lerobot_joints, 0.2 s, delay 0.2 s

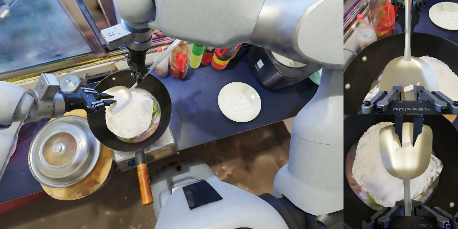R joints -121 -88 85 68 67 -24 -71, 490 91 340, -8 23 -97, 94 33 0, 12. L joints 135 13 -105 -105 -56 41 58, 455 194 322, 21 -61 -77, -94 -34 0, 20. Camera 175 46 886, 28 -8 -96, -27 -96 0
{"right_j1.pos": -120.5, "right_j2.pos": -88.5, "right_j3.pos": 84.7, "right_j4.pos": 68.1, "right_j5.pos": 66.9, "right_j6.pos": -24.3, "right_j7.pos": -70.8, "right_grip.pos": 12, "left_j1.pos": 134.8, "left_j2.pos": 13.4, "left_j3.pos": -104.6, "left_j4.pos": -105.5, "left_j5.pos": -55.9, "left_j6.pos": 41.2, "left_j7.pos": 57.5, "left_grip.pos": 20}

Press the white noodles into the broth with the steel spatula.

{"right_j1.pos": -120.5, "right_j2.pos": -88.5, "right_j3.pos": 84.8, "right_j4.pos": 68.1, "right_j5.pos": 66.9, "right_j6.pos": -24.3, "right_j7.pos": -70.8, "right_grip.pos": 0, "left_j1.pos": 130.4, "left_j2.pos": 13.5, "left_j3.pos": -98.6, "left_j4.pos": -105.7, "left_j5.pos": -57.3, "left_j6.pos": 39.8, "left_j7.pos": 56.1, "left_grip.pos": 20}
